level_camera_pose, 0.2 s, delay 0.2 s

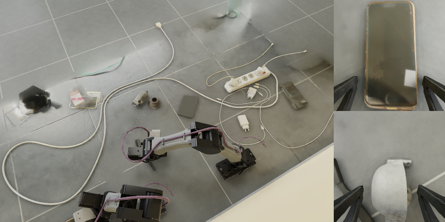R -60 1051 349, 4 88 47, 100 -3 -3, 77. L -335 1074 28, -49 83 -26, -46 2 89, 90. Camera 1090, 0 88 47, 100 0 0
R485763337504588547600497497077 L416768257451583474454502589090

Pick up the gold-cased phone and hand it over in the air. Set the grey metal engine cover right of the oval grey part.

R484764337502588547600499497076 L416769257451583474454501589090
